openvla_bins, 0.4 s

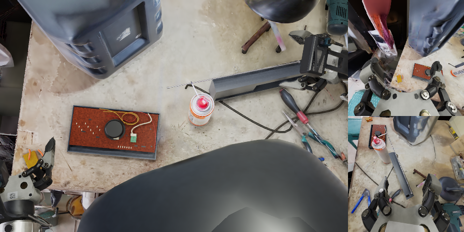R 228 -114 930, -82 -13 56, 19 -98 6, 96. L -285 51 818, -17 -89 43, 98 -18 1, 120. Camera 1079, 0 -18 -98

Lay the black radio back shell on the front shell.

125 130 136 118 149 80 187 128 128 128 128 128 128 255
